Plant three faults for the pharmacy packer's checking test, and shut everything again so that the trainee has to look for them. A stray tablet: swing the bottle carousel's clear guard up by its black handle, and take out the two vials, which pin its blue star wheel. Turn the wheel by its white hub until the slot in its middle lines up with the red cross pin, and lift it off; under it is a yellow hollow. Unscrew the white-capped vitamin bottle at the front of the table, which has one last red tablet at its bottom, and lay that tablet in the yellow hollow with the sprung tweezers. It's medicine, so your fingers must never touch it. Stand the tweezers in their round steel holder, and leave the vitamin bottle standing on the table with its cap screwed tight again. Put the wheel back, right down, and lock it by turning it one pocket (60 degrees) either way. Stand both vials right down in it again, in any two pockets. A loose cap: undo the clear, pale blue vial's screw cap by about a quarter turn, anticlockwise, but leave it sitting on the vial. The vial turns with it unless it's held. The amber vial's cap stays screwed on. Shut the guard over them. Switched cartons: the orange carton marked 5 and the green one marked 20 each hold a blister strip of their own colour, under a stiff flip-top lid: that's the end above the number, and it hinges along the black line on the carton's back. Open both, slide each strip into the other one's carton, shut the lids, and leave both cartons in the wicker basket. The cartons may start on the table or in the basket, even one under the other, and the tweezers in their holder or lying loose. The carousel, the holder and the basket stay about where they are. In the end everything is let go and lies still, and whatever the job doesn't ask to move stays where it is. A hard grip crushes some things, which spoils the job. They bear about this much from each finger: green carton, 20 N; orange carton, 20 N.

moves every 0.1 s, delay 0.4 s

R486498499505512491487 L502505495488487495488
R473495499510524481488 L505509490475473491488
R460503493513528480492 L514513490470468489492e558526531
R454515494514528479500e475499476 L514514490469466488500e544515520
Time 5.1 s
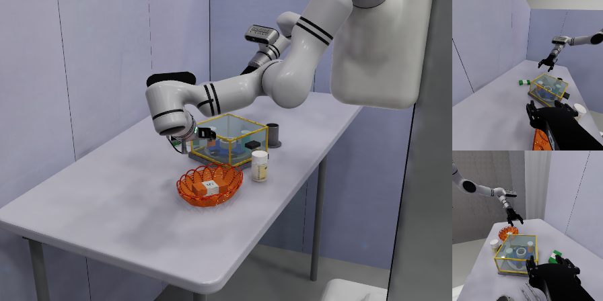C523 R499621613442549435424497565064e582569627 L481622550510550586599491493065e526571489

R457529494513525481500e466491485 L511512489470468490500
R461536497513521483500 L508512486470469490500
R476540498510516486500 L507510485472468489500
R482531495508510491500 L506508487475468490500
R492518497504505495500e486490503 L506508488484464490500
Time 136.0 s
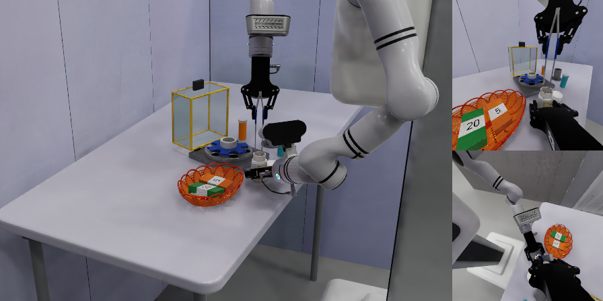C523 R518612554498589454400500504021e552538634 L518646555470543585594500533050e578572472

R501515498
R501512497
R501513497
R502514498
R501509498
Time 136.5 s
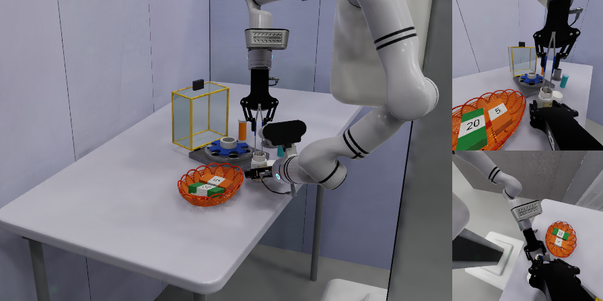C523 R518620554499589454400501504021e553542633 L518646555470543585594500533050e578572472

R500507498
R501507498
R501507498
R501505498
R501505498
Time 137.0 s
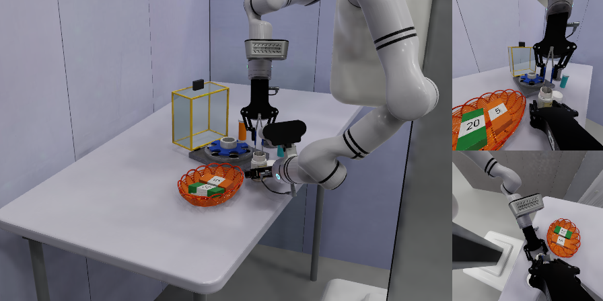C523 R518625554499589454400501505021e554545632 L518646555470543585594500533050e578572472

R501506498
R501505499
R501502498500500500492
R501501498500500500492
R501500498500499500493
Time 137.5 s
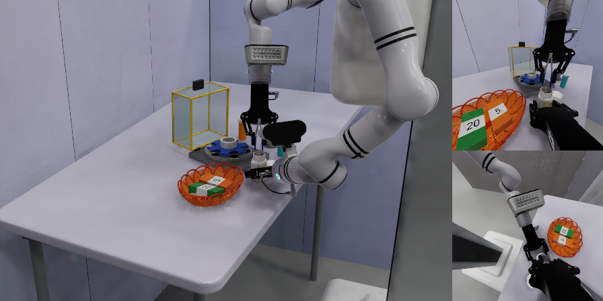C523 R518628553499589454400501505021e555547631 L518646555470543585594500533050e578572472

R501500498500499500493
R501500498500499500493
hold
hold
hold
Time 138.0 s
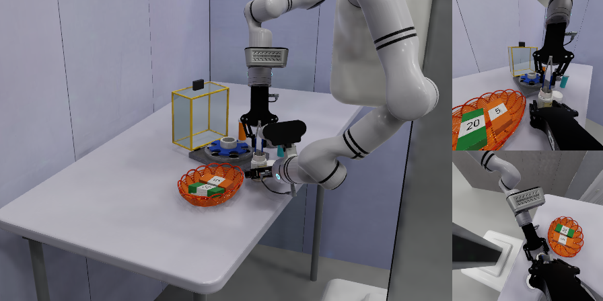C523 R519629553499589454400501504020e555547631 L518646555470543585594500533050e578572472

hold
R500495500
R500490500
R498480500
R498474501
R498470501
R499469502
R498468501
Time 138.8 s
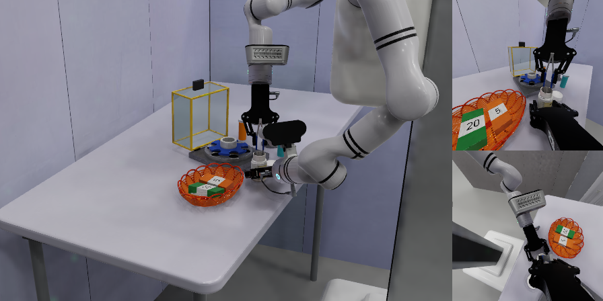C523 R519627553499589454400501504020e554546631 L518646555470543585594500533050e578572472

R498468502
R499481501
R499494501
hold
hold
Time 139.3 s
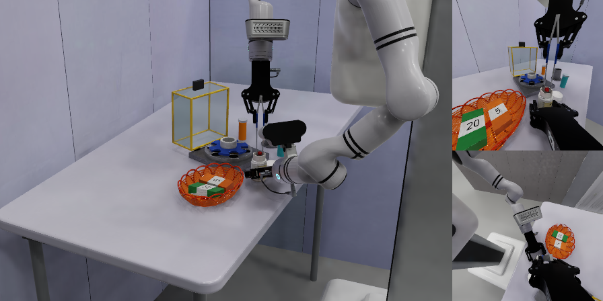C523 R519612553499589454400501504020e552539634 L518646555470543585594500533050e578572471

hold
R505499512500505500490 L505492486
R511499522500509500490 L511485471
R515501532501512500504 L512470472493509498500
R516501535501514500500 L508456483486518497500
R517501537501514500490 L501469501480524502511
R509501523500508501490 L491486509481521507511
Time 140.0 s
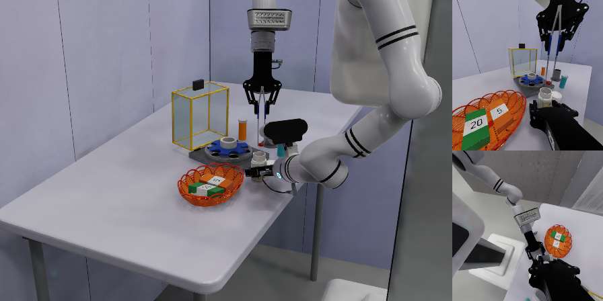C523 R520608555497589454400501508020e553537637 L519644552470542585594501533050e576570468

R509500523500508501504 L478481527477527513507
R511499525500511501500 L470482544473532513500e384514545
R515501531501512500490e536504518 L464487553470535514500e371509583
R507500518500507500490e523504509 L470487543480524512500e409500571
R502501507500502500504 L475492546480524509500e419483590
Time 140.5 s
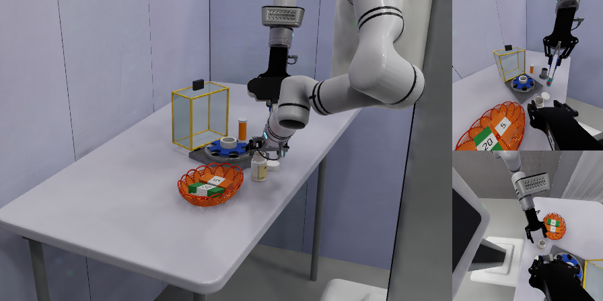C523 R528608570488589455404501529020e568537650 L520628553497565576600502503060e550558452

L485496532486517506500
R499500500500501500490 L485494541485521506500
L491500525487515503500
R500500500500500500504 L491495535485519505500
L489507530476526506500
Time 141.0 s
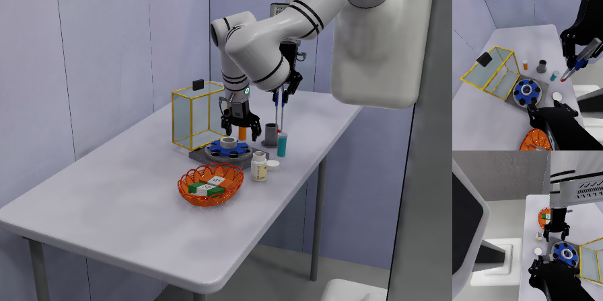C523 R532609577484589458407501538020e578538655 L508626570510587548592510463060e512557479

R500500500500500500490 L496499528485518504500
L508497515495508501500e510489534
R500500500500500500504 L505499502
hold
R500500500500500500490 L502501499
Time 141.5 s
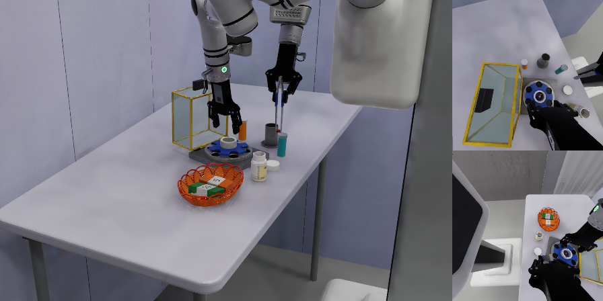C523 R532609578483589458408501538020e578538655 L500628583512598516574502433060e503543516

hold
R500500500500500500504
hold
R500500500500500500490
hold
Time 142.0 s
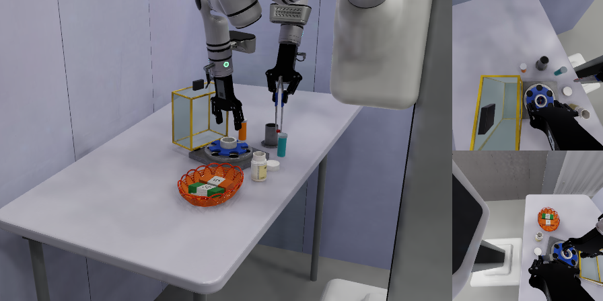C523 R532609578483589458408501538020e578538655 L501627585512598513571501430060e505540524

R500500500500500500504
L500511500
R500500500500500500490 L499522500499499500500
L500525500
R500500500500500500504 L501522502
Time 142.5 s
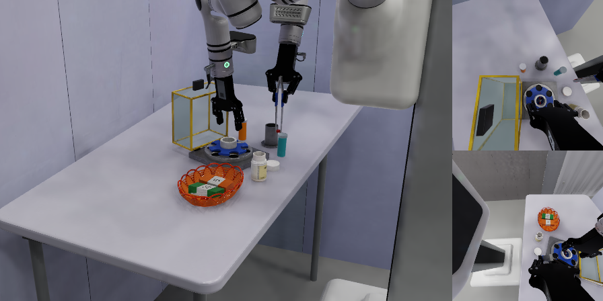C523 R532609578483589458408501538020e578538655 L501627585512598513571500430060e505541524

L501517502
R500500500500500500490 L500514500
L500507501501500500470
R500500500500500500504 L499503501500499500470
L498501501500500500480
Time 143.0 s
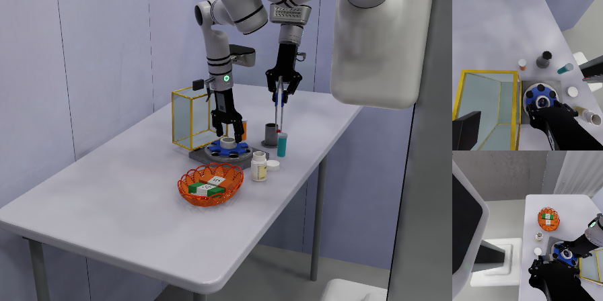C523 R532609578483589458408501538020e578538655 L501637585512599512572500430060e508544526

R500500500500500500490 L500500500500500500489
L500500499500500500489
R500500500500500500504 L499500499500500500489
hold
R500500500500500500490
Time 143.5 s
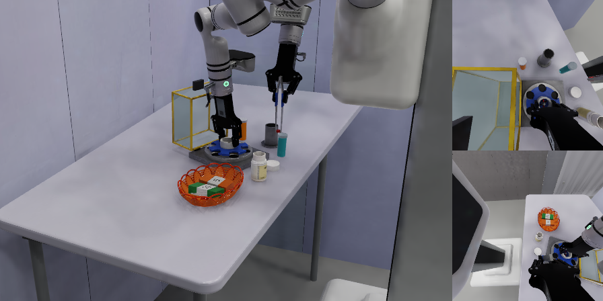C523 R532609578483589458408501538020e578538655 L501639586512598512572500430042e509545527

hold
R500500500500500500504
L499500500500487500490
R500500500500500500490 L499500500500476500490
L499501499500473500490
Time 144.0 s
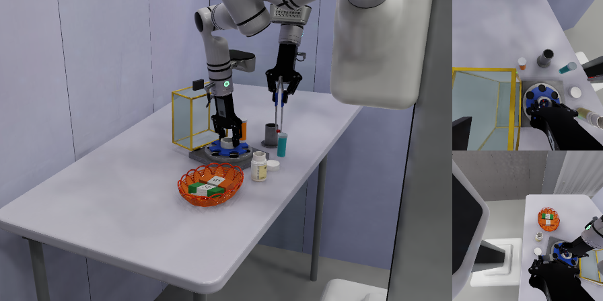C523 R532609578483589458408501538020e578538655 L502639586513598513572500430042e509545526

R500500500500500500504 L498501499500473500490
L499500499500473501490
R500500500500500500490 L499500499500473501490
L499500499500473500490
R500500500500500500504 L499500499500473500490
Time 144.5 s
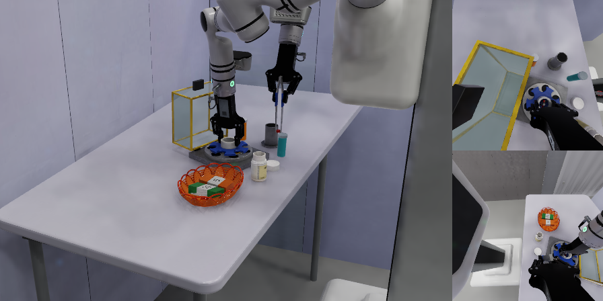C523 R532609578483589458408501538020e578538655 L501639586508598516591499458042e508548523

L500500500500473500490
L500501500500473500490
L500501500500485501490
Le498497500
Le496495500
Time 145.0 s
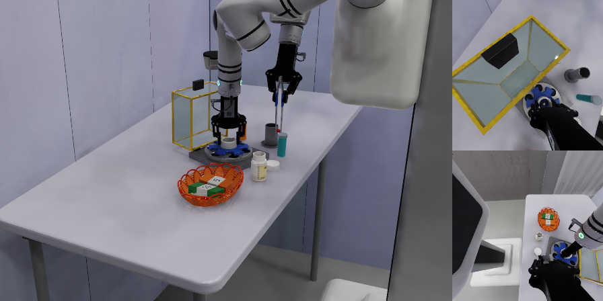C523 R532609578483589458408501538020e578538655 L501639586499598517600499509042e509551519

hold
hold
hold
hold
hold
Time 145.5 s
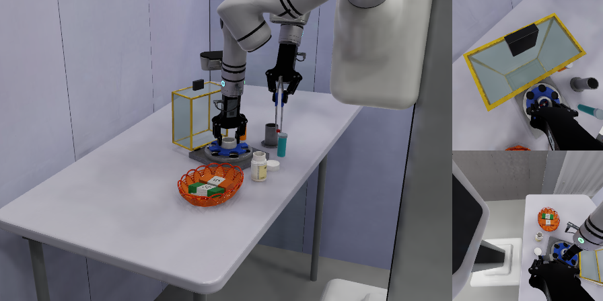C523 R532609578483589458408501538020e578538655 L501639586495598517596500527042e509551519

L501497499
L501493499
L500490499
L500490499
L500494499
L500498500
hold
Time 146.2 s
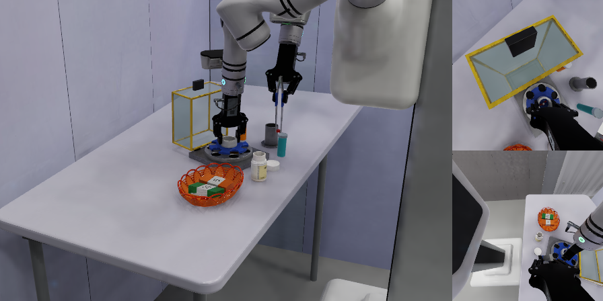C523 R532609578483589458408501538020e578538655 L501638586495598517596500527042e509551519

hold
hold
L500489499
L499479498
L484480485
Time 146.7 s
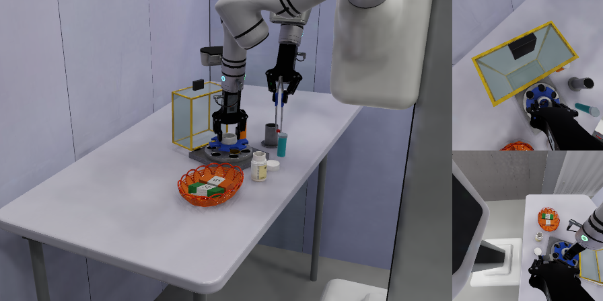C523 R532609578483589458408501538020e578538655 L501636586495598517596500527042e507549518

L470487472
L457492457
L454492452
L458492456
L465493463
L481496480
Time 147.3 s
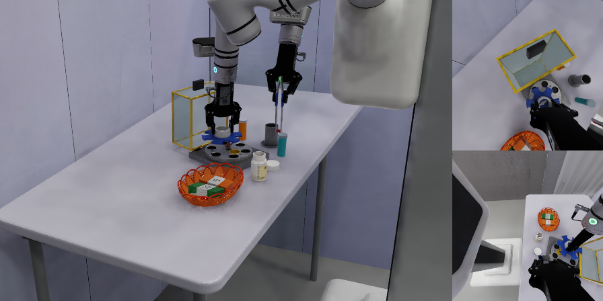C523 R532609578483589458408501538020e578538655 L494629579496598517597500526042e503547512

L492499492
hold
hold
hold
R486504501
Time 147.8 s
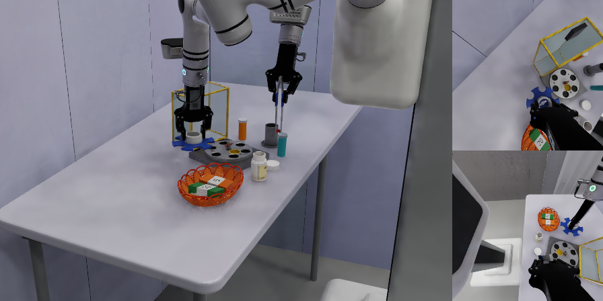C523 R532609578483589458408501538020e577538655 L479626562495599516596500527042e499544498

R472509502
R477506501
R479506499
R472509501
R469509502
R474508499
R477507499
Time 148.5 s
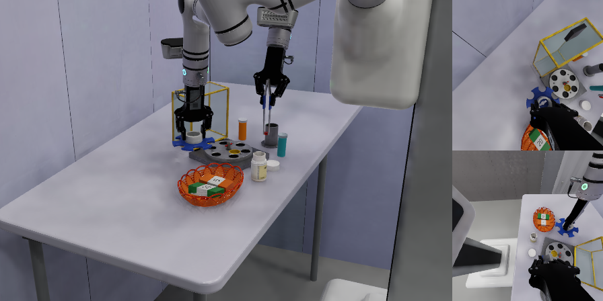C523 R524611579483589458408501538020e573539653 L479626563495598517596500527042e499544498

R480505499
R484504499
R487503499
R493501499
R496503498
